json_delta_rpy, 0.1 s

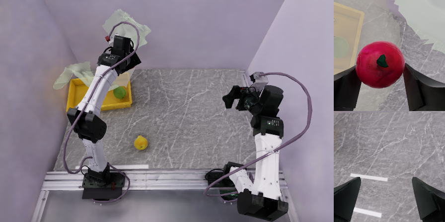R 287 -296 314, 90 23 -37, 18 -97 -17, 84. L 503 180 299, 80 6 -60, 33 -87 36, 63. Camera -177 8 952, 52 -1 -85, -1 -100 1

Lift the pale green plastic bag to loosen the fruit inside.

{"right": {"grip": 0.98}, "left": {"position": {"x": 3.6, "y": 13.3, "z": -4.8}, "rotation": {"roll": -0.9, "pitch": 1.0, "yaw": 1.9}, "grip": 0.65}}
